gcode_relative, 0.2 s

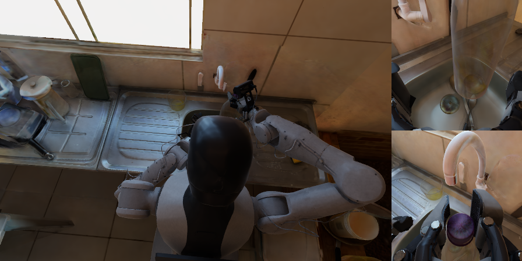R 477 -85 356, 80 57 -18, 58 -82 0, 26. L 402 -15 208, 81 -58 -8, -58 -81 -1, 120. Camera -122 36 1106, 47 2 -88, 9 -100 2

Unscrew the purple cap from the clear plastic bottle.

T1 G91 G1 X-0.1 Y0.0 Z1.9 A0.1 B-0.2 C0.0 S0.0
T2 G91 G1 X-2.0 Y-12.8 Z0.6 A-0.6 B-1.3 C0.7 S120.2
